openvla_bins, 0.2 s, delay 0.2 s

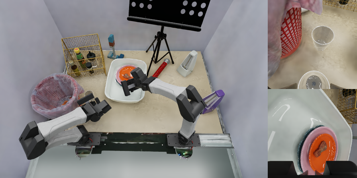R 8 -52 1005, -47 -3 88, -28 -94 -19, 15. L -255 148 942, -39 -17 91, 84 -48 27, 74. Camera 954, 0 -49 -87

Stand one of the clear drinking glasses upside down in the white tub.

131 133 121 108 112 144 53 129 127 126 129 129 128 61
